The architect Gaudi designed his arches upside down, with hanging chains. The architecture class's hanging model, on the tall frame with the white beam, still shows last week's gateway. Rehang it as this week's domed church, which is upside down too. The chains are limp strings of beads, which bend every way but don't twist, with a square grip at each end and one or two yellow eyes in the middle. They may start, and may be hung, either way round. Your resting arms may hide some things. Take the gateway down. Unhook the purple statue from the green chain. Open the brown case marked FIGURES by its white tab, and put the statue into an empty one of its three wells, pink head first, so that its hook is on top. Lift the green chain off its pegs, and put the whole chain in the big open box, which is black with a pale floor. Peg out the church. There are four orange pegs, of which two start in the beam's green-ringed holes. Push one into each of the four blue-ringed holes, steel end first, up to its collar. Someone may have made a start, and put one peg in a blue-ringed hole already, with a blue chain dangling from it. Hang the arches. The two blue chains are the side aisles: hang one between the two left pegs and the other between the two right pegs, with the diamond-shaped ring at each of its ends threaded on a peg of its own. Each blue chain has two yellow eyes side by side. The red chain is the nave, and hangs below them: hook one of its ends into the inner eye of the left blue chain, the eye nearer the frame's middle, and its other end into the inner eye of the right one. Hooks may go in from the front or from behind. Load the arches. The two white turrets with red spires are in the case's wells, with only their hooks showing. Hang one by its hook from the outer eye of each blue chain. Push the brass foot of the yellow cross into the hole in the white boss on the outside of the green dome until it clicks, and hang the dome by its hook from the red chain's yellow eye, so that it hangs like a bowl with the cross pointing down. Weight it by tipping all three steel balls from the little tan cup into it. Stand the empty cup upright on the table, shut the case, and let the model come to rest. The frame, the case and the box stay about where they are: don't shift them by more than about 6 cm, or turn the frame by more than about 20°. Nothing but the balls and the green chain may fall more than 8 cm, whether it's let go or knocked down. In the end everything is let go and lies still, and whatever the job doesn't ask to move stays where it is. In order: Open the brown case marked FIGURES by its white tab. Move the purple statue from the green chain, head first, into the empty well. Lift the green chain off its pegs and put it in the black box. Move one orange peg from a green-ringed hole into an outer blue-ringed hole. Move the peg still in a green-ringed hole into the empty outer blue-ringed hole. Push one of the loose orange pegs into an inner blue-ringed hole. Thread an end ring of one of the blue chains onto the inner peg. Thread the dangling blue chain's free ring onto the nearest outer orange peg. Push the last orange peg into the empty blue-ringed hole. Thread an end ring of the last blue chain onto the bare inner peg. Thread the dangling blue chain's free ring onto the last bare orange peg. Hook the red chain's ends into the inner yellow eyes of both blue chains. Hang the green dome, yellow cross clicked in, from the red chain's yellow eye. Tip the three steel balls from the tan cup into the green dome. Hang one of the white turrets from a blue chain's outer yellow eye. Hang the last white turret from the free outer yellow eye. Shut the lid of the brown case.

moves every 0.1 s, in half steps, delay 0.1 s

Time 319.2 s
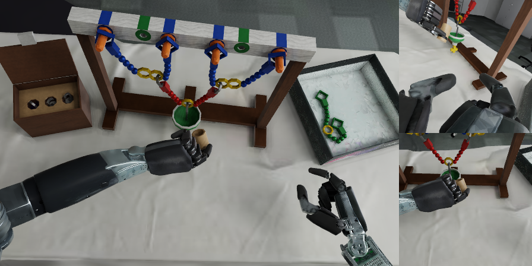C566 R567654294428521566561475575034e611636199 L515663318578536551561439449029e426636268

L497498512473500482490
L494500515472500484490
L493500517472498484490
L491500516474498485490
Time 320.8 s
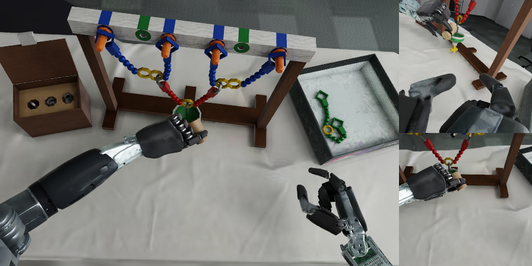C566 R567654294428521566561475575034e611636199 L512662323586534539545415475029e429642267

L497500505487500490490
L497500505485500489490
L497502505484500491490
L497502505485500489490
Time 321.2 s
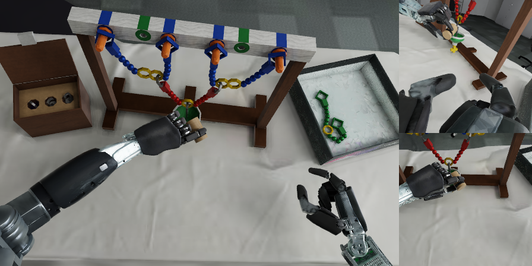C566 R567654294428521566561475575034e611636199 L512663324588533535540410484029e430643266

L497500505485500489490
L495500504484500491490
L498498503484500491490e508516491
L498498503486500492490e508518491
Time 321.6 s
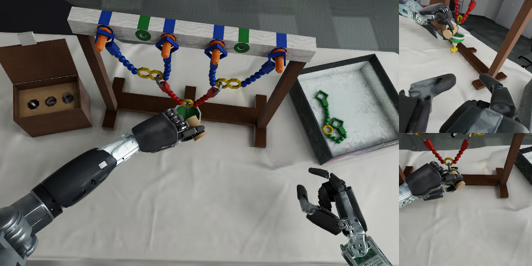C566 R567654294428521566561475575034e611636199 L511663325590530531534406494029e431644266

L499496502487500490490
L499494502485500489490
L499496502484500491490
L499496502486500492490
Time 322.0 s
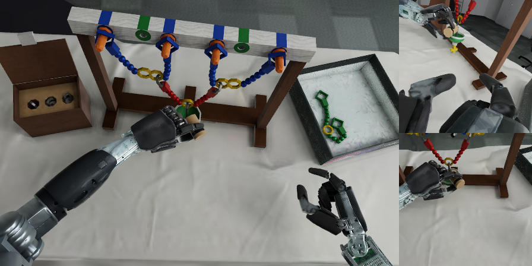C566 R567654294428521566561475575034e611636199 L511662326592527528527404504029e432646264

L499496502486500492490
L499496502486500492490
L499496502487498490490
L499496502487498490490
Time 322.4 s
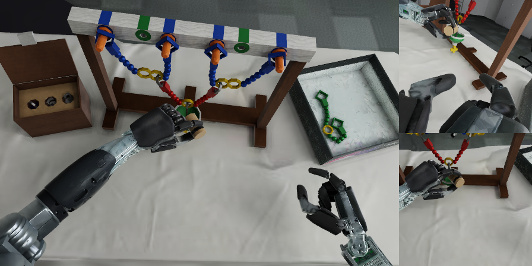C566 R567654294428521566561475575034e611636199 L511661326594524526521403514029e433647264

L499496502486500492490
L498496503486500492490
L498496503486500492490
L498496503486500492490
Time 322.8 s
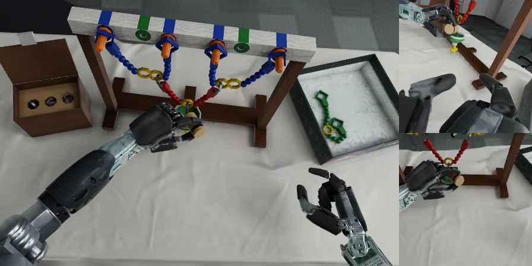C566 R567654294428521566561475575034e611636199 L510660327595521523515404526029e434648263

L498496503486500492490
L498498503486500492490
L499498502487500490490
L499496502487500490490
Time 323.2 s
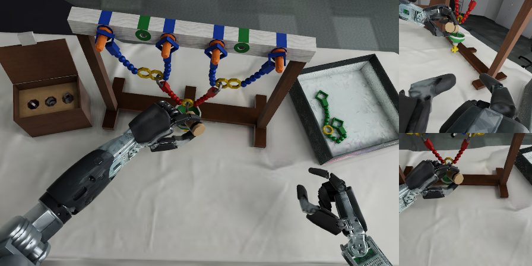C566 R567654294428521566561475575034e611636199 L510659327596517521509406534029e434649263

L499498502488500493490
L497498501491500495490
L497500501
hold
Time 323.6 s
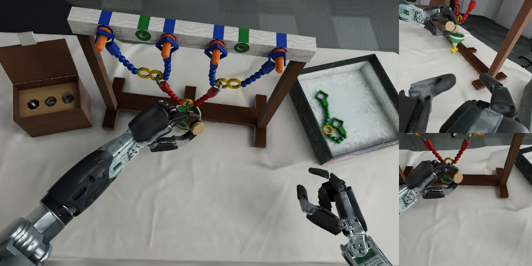C566 R567654294428521566561475575034e611636199 L510659327597515520505409541029e435650262

hold
hold
hold
hold
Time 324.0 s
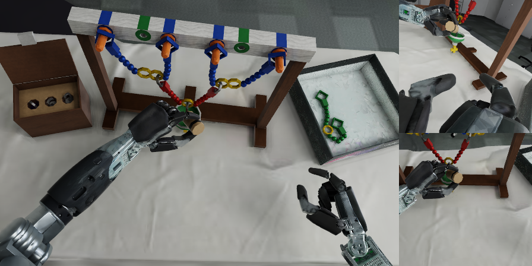C566 R567654294428521566561475575034e611636199 L510659327597514520505409541029e435650262

hold
hold
hold
hold
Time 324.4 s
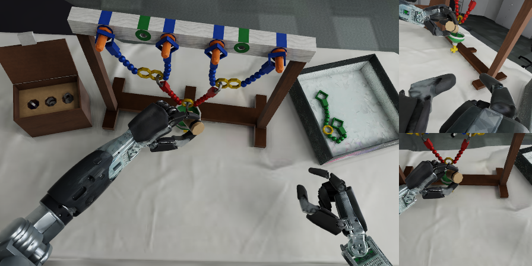C566 R567654294428521566561475575034e611636199 L510659327597514520505409541029e435650262

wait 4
L501500498505500503490
L502500497510500506490
L503502495520500514490
L504504493528500519490
L505504491531500518490
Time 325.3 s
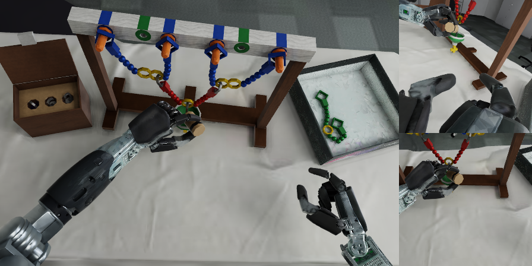C566 R567654294428521566561475575034e611636199 L510659327596519522511406531029e434649263

L506504490533500519490
L506504490532500521490
L505504491532500521490
L507504488535502520490
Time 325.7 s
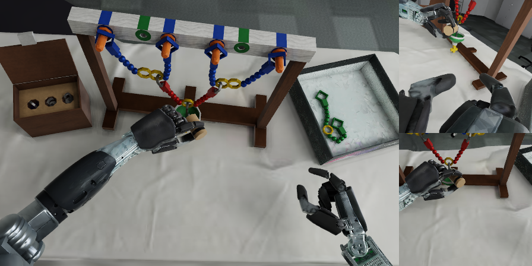C566 R567654294428521566561475575034e611636199 L511661325592526528525403508029e432647264

L509504484537502524490
L511504481542500527490
L510504478546500529490
L511506476546500529490
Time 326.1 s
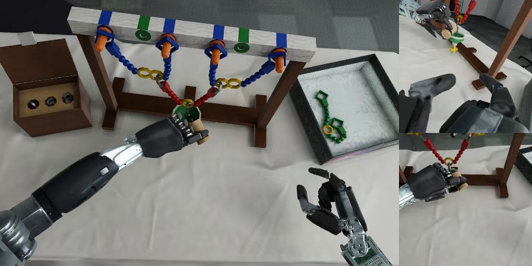C566 R567654294428521566561475575034e611636199 L513662322587533537542411480029e430645265

L510506478546500529490
L507506481546502529490
L504504486546502529490
L474514497543494530490e474488497
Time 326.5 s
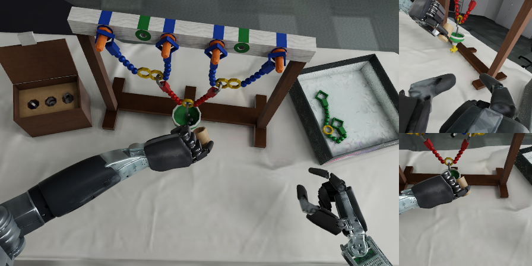C566 R567654294428521566561475575035e611636199 L515663318578536551561438450029e425641265

L449522505542486531490e460488489
L417534519539480532490
L399534527541480533490
L394536531539478532490
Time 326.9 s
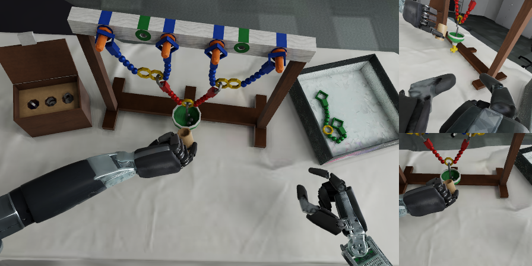C566 R567654294428521566561475575035e611636199 L500668322562533571578472444029e418637263

L401534531536480530490
L424538523525484524490
L442540517519488518490
L471546506511494509490
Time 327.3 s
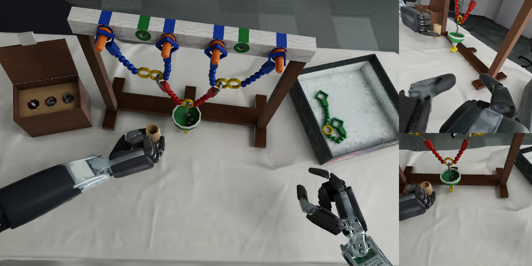C566 R567654294428521566561475575035e611636199 L485674327549526583587496450029e413635261

L488550500
L502538497
L501524498
L501512498
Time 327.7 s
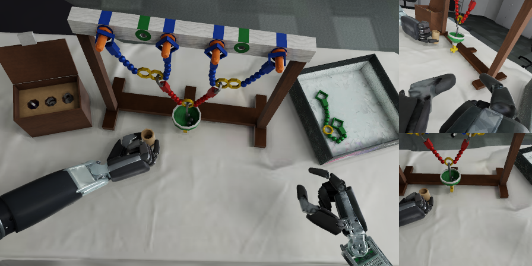C566 R567654294428521566561475575035e611636199 L482682327546525585588500452029e414638260

L499506497
hold
hold
L501500498504502505490
L502496497509502508490
